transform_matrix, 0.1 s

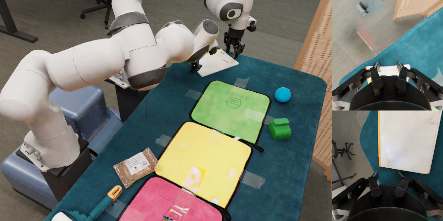R 185 449 29, -39 31 -87, 73 -47 -50, 59. L 338 636 21, -2 -3 -100, 83 -55 1, 55. Camera 653 -623 904, -34 61 -72, 87 48 0
right matrix: 0.562 0.729 -0.391 0.185 0.826 -0.469 0.313 0.449 0.045 -0.499 -0.865 0.029; gripper: 0.059
left matrix: 0.552 0.834 -0.016 0.338 0.833 -0.552 -0.033 0.636 -0.037 0.005 -0.999 0.021; gripper: 0.055

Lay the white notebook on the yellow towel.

right matrix: 0.560 0.730 -0.390 0.184 0.827 -0.465 0.316 0.450 0.049 -0.500 -0.865 0.030; gripper: 0.060
left matrix: 0.556 0.831 -0.013 0.346 0.831 -0.556 -0.026 0.648 -0.029 0.003 -1.000 0.033; gripper: 0.056
